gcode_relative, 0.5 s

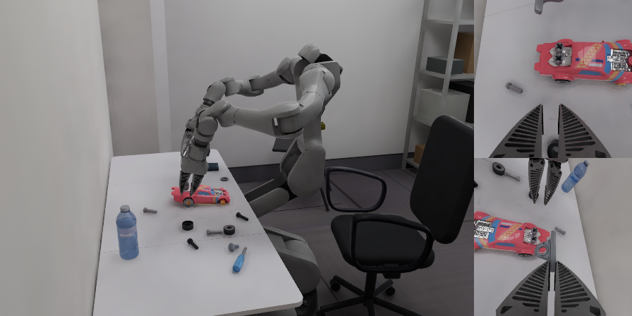R 531 -45 183, 46 48 -75, 85 1 53, 9. L 523 182 104, 26 -25 -93, -96 -11 -24, 29. Camera 485 1786 829, -10 -93 -34, -99 10 0

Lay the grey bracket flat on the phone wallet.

T1 G91 G1 X0.0 Y0.0 Z0.0 A0.0 B0.0 C0.0 S0.0
T2 G91 G1 X-22.0 Y183.4 Z-41.8 A5.6 B12.9 C18.6 S30.0
